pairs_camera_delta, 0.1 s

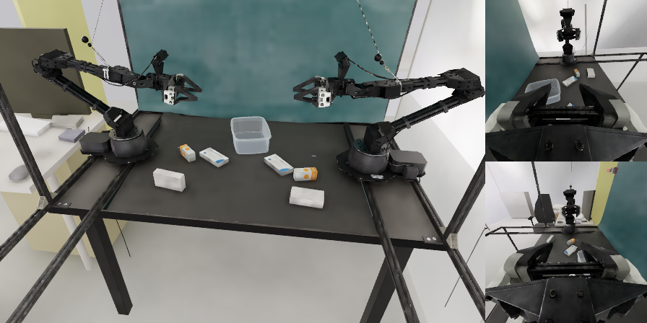R 180 -227 999, -100 0 9, 8 -55 83, 63. L -160 -238 1066, 98 20 1, -11 60 -79, 63. Camera 665, 0 -83 -55

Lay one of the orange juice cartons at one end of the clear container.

R: position x=-15 y=+28 z=+4 rotation rx=-1.2 ry=+3.4 rz=-9.7 grip=-16 | L: position x=+9 y=+19 z=+13 rotation rx=+6.5 ry=-3.8 rz=+8.3 grip=-17
